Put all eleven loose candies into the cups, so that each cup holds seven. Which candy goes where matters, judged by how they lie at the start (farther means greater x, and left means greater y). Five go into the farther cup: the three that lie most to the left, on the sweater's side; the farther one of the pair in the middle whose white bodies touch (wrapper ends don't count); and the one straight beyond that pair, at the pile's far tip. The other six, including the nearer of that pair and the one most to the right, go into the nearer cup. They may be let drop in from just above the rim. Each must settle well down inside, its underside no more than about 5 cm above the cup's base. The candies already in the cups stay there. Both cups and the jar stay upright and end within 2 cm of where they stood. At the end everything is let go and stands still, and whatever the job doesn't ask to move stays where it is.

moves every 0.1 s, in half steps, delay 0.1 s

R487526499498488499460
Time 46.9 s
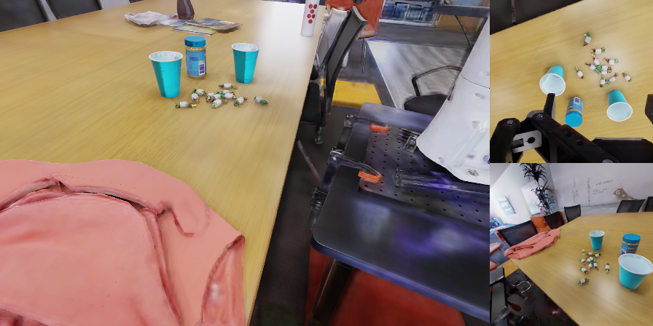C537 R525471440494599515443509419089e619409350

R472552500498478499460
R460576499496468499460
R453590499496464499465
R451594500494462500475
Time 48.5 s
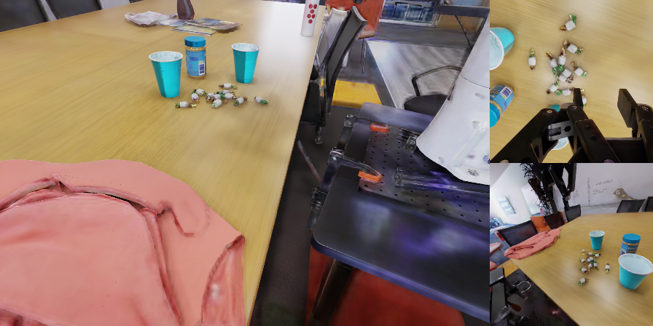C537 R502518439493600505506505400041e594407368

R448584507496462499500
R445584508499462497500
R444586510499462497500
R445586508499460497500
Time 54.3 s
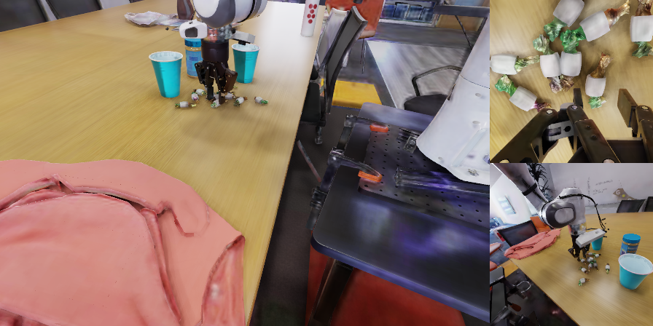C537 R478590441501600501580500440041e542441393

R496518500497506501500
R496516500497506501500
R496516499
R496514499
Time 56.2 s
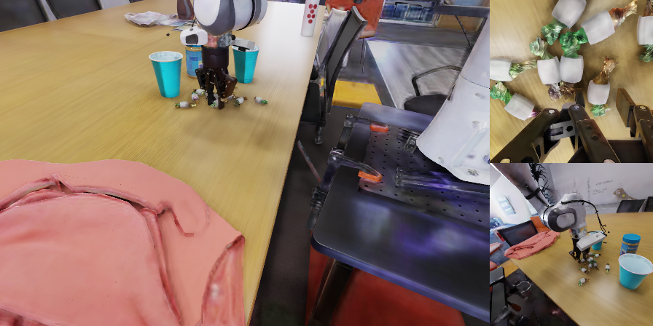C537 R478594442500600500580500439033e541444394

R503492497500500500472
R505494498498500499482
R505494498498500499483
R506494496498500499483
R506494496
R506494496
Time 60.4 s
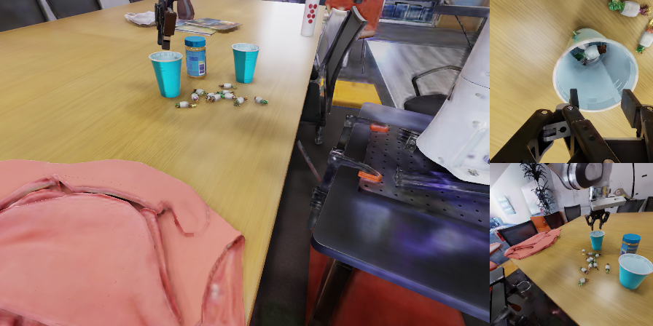C537 R439559458485599492544500410048e539450398

hold
R500496500
R503494499
R505496498
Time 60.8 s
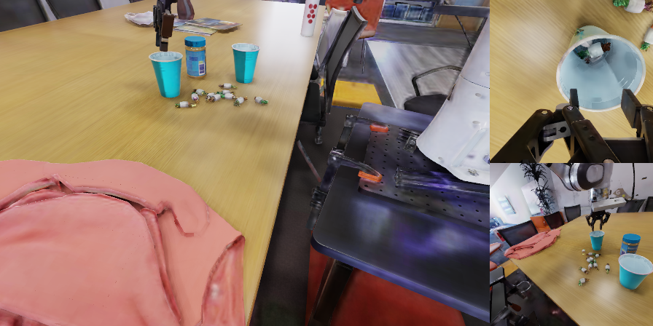C537 R438559459485599492543499410048e538452399

R505498498
R505498498
R505498498
R505498498
R505498498
R505498498
R505498498
R505498498
R505498498
R505498498
R505498498
hold
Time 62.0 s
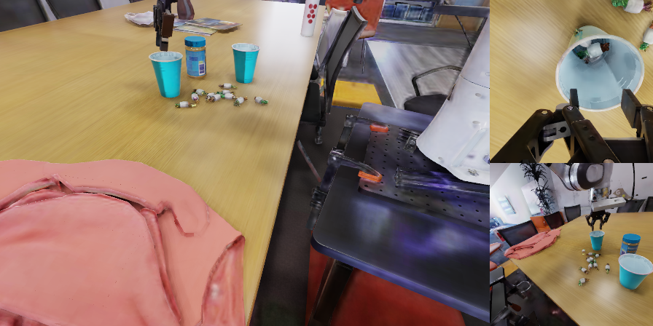C537 R438559459485599492543499410048e538451399

hold
hold
hold
hold
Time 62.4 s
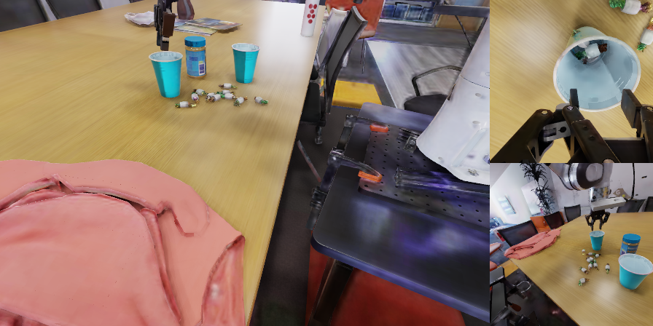C537 R439559458485599492543499410048e539451398

R497502503
R497502503
R497502503
R497502503
R497502503
R497502503
R497502503
R497502503
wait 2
R518494481501510503500
R537488461501522503500
R561484438499532502500
R579476422497538501500
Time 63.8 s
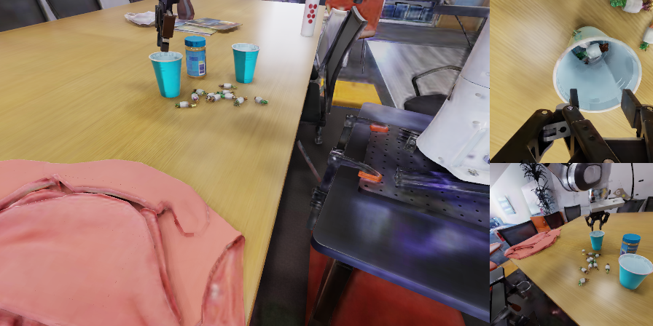C537 R439560457483598494539501408048e539448397

R590478415497540503500
R597484414497542503500
R598502416497538503500
R595520419496532500500
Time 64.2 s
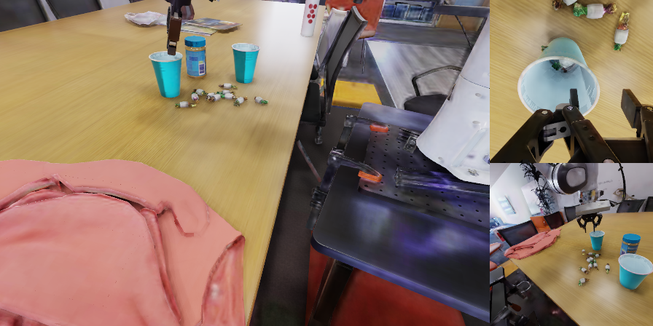C537 R448559448480598497522501402048e544437391

R576544433497522501500
R558562448498514499500
R529574466498508499500
R502582479497506501500
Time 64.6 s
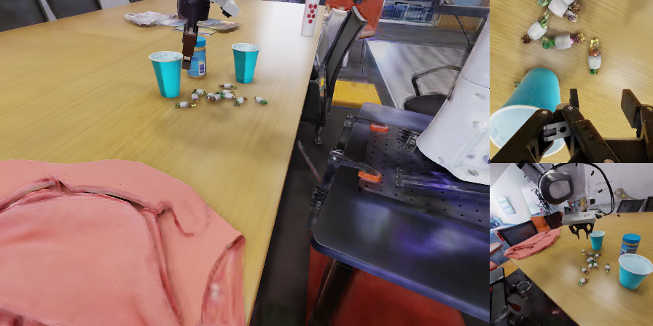C537 R459566440480598499512501401048e547433387

R480588490
R469590496
R465574501
R464562505
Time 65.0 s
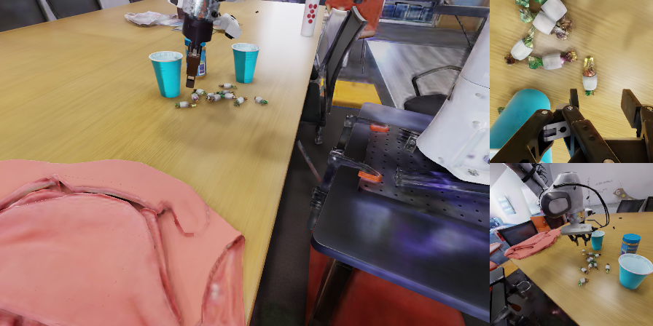C537 R460578438481598499511502401048e543437389

R464552505
R466544504
R470540501
R470534499
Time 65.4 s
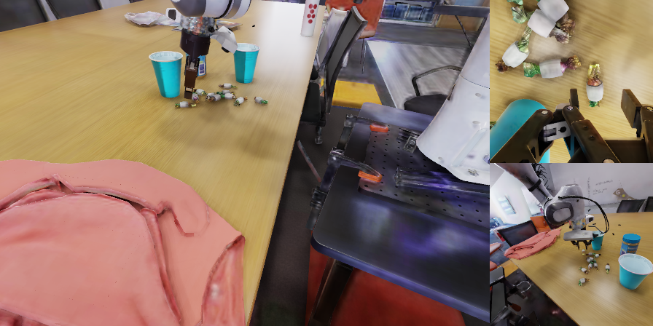C537 R458585439481598500510502401048e539443391

R473526498
R475524499
R477522497
R477522497
